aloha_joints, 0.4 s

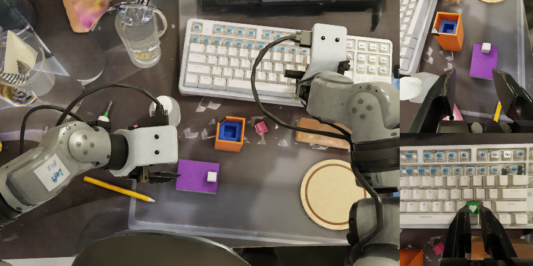R joints -52 -28 15 21 80 67 -47, 371 -142 53, 48 2 -88, 2 -100 -2, 13. L joints -24 62 -28 -39 -27 48 -39, 208 54 80, 15 -68 -72, -98 -18 -4, 47. Camera 100 0 729, 23 3 -97, 14 -99 0
[-0.415, 1.079, -0.490, -0.681, -0.464, 0.844, -0.679, 0.59, -0.903, -0.495, 0.261, 0.358, 1.400, 1.177, -0.828, 0.17]

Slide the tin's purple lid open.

[-0.598, 0.952, -0.652, -0.708, -0.433, 1.016, -0.681, 0.61, -0.903, -0.495, 0.261, 0.358, 1.400, 1.177, -0.828, 0.00]
